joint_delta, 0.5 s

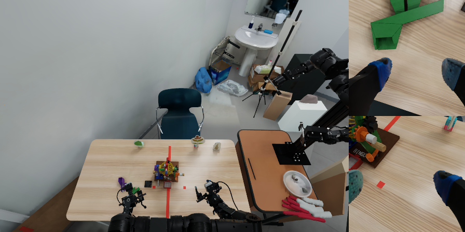R joints -3 88 -58 108 66 -5 32, 253 -225 195, 81 41 -43, 45 -89 0, 75. L joints 18 -13 -1 109 -14 26 70, 207 200 74, 30 10 -95, 37 -93 3, 56. Camera -68 -62 1273, 62 0 -78, -1 -100 -1

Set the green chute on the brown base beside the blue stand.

R500500500500500500500501 L502472448477460479521499
